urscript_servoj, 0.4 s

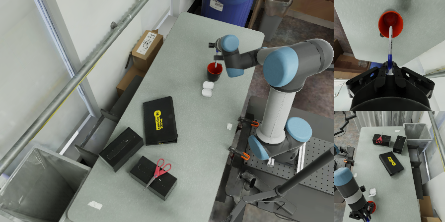R joints -229 -75 123 -178 -104 -164, 452 -405 211, 23 -63 -74, 94 34 0, 13. Camera 355 701 1291, 17 -49 -86, -94 -34 0
servoj([-3.9944, -1.3148, 2.1475, -3.0998, -1.8151, -2.8577])
rq_move(215)

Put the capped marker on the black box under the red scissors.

servoj([-3.8636, -1.3811, 2.1631, -2.9181, -1.8781, -2.6482])
rq_move(255)
